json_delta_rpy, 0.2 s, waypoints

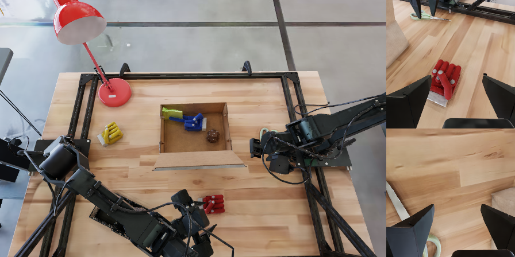R -31 -253 62, -2 32 -95, 12 94 31, 61. L -227 -45 113, 33 -73 -60, -92 -40 -2, 65. Camera -253 8 834, 40 -2 -92, -2 -100 1

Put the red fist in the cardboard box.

{"right": {"position": {"x": 26.8, "y": -9.4, "z": -9.9}, "rotation": {"roll": -9.1, "pitch": 0.1, "yaw": 2.9}}, "left": {"rotation": {"roll": 0.0, "pitch": 0.0, "yaw": 0.1}}}
